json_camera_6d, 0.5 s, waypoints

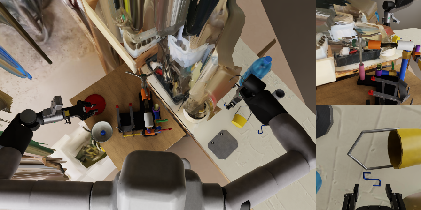R 365 -14 1246, -8 24 97, -65 73 -24, 53. L -284 13 1126, 88 -18 43, 32 90 -28, 19. Camera 1223, 1 -30 -95
{"right": {"position": [0.365, -0.014, 1.246], "rotation": [0.759, 0.643, -0.099, -0.646, 0.726, -0.235], "gripper": 0.053}, "left": {"position": [-0.284, 0.013, 1.126], "rotation": [0.340, -0.386, -0.857, 0.321, 0.905, -0.280], "gripper": 0.019}}

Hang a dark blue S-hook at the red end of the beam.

{"right": {"position": [0.361, -0.006, 1.275], "rotation": [0.750, 0.656, -0.089, -0.656, 0.718, -0.233], "gripper": 0.054}, "left": {"position": [-0.284, 0.013, 1.126], "rotation": [0.340, -0.386, -0.857, 0.321, 0.905, -0.280], "gripper": 0.019}}
